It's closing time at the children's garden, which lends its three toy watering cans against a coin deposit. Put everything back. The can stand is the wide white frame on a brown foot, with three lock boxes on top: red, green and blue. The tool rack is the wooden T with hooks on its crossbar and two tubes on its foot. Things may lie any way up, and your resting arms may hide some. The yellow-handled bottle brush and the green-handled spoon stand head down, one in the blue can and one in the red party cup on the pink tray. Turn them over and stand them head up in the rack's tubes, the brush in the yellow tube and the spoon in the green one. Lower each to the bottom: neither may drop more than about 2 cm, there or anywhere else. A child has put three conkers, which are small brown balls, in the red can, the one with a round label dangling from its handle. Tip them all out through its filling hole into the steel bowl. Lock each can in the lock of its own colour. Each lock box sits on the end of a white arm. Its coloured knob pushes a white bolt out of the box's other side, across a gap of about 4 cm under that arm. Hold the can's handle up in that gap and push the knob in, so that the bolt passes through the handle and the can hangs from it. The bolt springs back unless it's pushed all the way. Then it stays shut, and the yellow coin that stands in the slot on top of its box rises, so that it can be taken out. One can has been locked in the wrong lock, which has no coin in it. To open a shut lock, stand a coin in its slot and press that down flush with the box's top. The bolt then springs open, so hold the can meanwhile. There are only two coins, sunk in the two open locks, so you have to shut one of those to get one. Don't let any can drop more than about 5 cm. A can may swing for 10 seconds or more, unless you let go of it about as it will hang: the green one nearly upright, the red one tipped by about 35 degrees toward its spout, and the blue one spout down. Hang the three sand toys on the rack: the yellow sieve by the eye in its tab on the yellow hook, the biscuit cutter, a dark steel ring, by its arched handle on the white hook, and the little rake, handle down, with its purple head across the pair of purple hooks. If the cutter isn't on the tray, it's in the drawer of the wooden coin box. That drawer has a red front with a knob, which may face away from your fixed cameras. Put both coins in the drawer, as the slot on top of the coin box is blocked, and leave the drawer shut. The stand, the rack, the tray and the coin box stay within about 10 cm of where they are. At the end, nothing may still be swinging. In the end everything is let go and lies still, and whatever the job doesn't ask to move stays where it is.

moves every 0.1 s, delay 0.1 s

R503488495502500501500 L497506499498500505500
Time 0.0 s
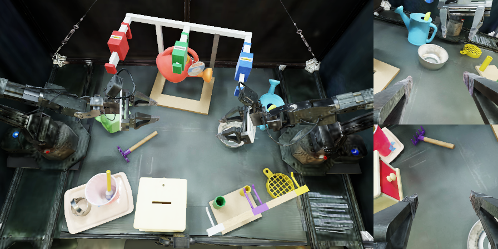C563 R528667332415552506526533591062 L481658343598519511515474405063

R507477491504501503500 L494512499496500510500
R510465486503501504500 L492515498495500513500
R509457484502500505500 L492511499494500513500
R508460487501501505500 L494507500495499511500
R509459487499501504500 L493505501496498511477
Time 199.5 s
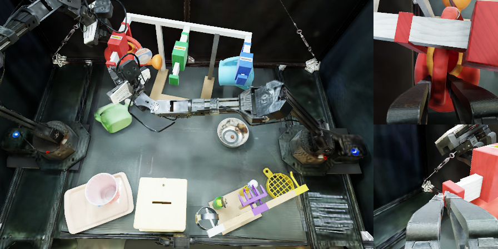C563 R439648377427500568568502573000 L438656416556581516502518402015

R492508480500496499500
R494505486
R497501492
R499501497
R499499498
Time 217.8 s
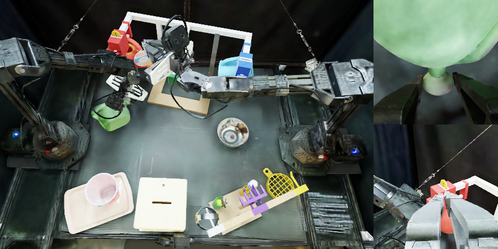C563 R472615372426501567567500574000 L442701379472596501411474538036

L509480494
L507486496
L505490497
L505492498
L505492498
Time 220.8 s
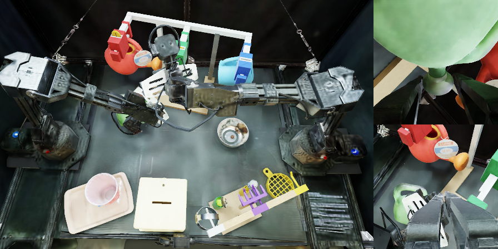C563 R481635361459557571589508545000 L469689376479566572435435539036

R510527493482507489500 L540494508522510505490
R507519497488505492500 L527496506515507504490
R507518502489506493500 L527496506515506504490
R507519502488506493500 L533494508517506503490
R506516502490505494500 L529496507514506503490
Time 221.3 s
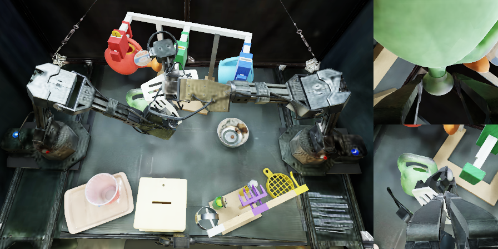C563 R485644357473576559593504536000 L484686378485544589441424528036

R505515504492504495500 L530494508515506503490
R505514505492504495500 L534491509517506503490
R504513505494503496500 L528493508515505503490
R504512507495503496500 L530492510516505502490
R503512507496502497500 L534489514518506502490
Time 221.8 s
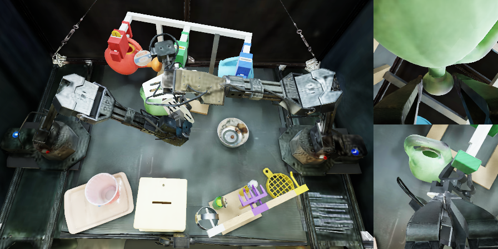C563 R488649357482584551595502531000 L497682381491523597444419515036

R502510506497501497500 L527491512515505502490
R501507506 L525489517516504503490
R500507505 L528487523518504503490
R499505505 L522489519515503502490
R499505505 L520487523516503503490
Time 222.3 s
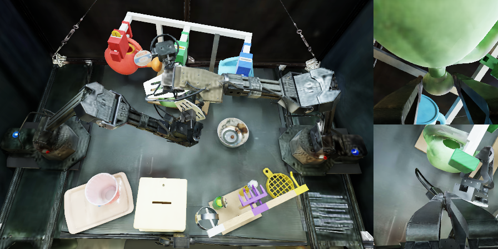C563 R489651357485586548595500530000 L510678386499500600445416500036

R499502504 L520484525517504503490
R499501503 L516486523515503503490
L510487523513502504490
L509488520511502505490
L508489518510502505490
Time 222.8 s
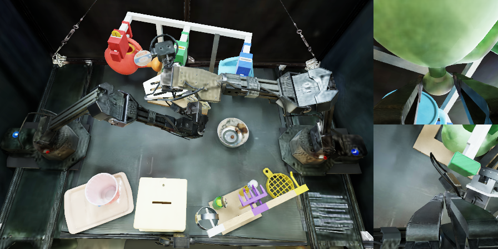C563 R489652358486587548596500529000 L517673394503481598447417486036

L506491515508501504490
L504493514506501504490
L503494512505501503490
L503495511505501504490
L502495510505500504490
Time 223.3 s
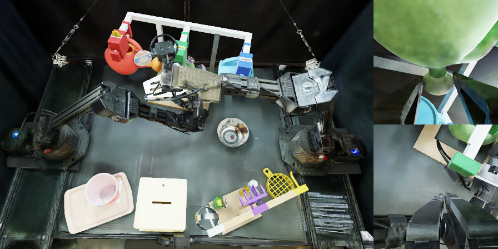C563 R489652358486587548596500529000 L519670399506473596449416480036

L502496509504500503490
L501496509504500503490
L502494509504501504490
L501496507503500504490
L500498506502500503490
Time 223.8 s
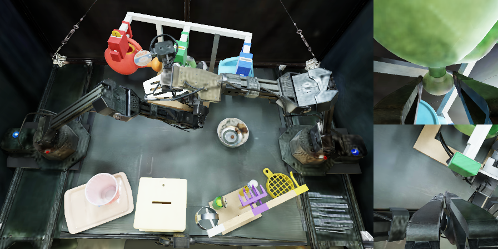C563 R489652358486587548596500529000 L519668401507469595451416476036

L500499504
L500499504
L500499503
L500499503
L500499503
L500500502
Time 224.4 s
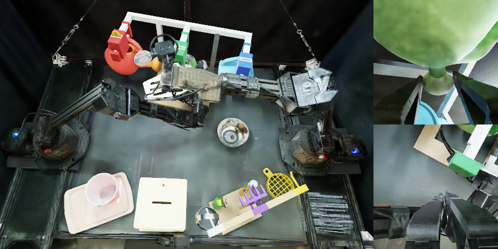C563 R489652358486587548596500529000 L520667402508468594452416475036

hold
hold
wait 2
R501500503 L499494500
R501501507 L500487499
R502500511 L499481500
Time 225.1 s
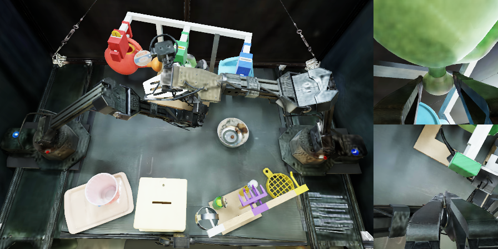C563 R489651359485587548595500530000 L520668403508468594454415475036

R503500511 L499475500
R504500509 L499474500
R504500506 L499476499499501497490
R504500505 L499477499
R504499504 L498477499
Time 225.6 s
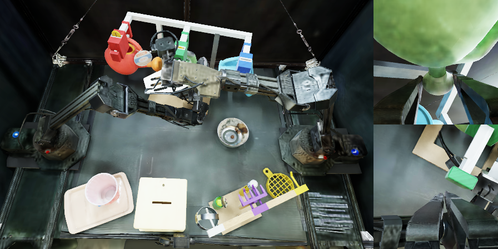C563 R489652362485587548596500529000 L520664403509469594455414476036

R504499504 L499478499
R504498503 L499478499
R503498502 L499478499
R504498502 L499480499
R503498501 L498483499
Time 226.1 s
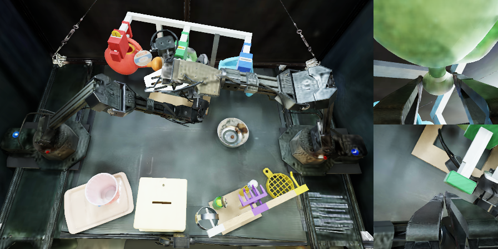C563 R489652363485587548596500529000 L520660403509469595455414476036

R504498501 L498485499
R503497501 L499486499
R502498500 L498486499
R501497500 L499487499
L499490499
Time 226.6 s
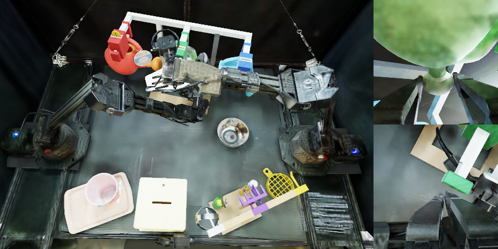C563 R490652363486587548596500529000 L520658403509469595455414476036

L500494499
L500496498
L500498499
hold
hold
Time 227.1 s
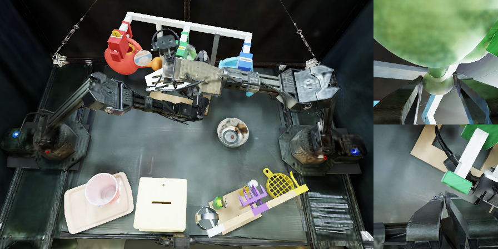C563 R490652364485587548596500529000 L519656403508469595453415476036

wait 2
R501500506
R503500512
R504500517
R504500519
R505501524
R506501527
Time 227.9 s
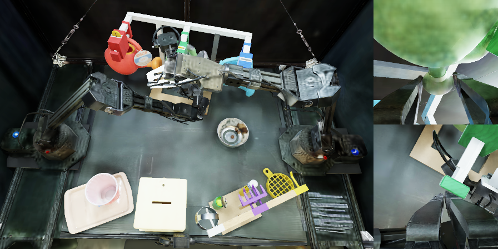C563 R491652366485587547595500531000 L519656403508469595453415476036

R505500521
R505500520
R504501519
R504501521
R504501518
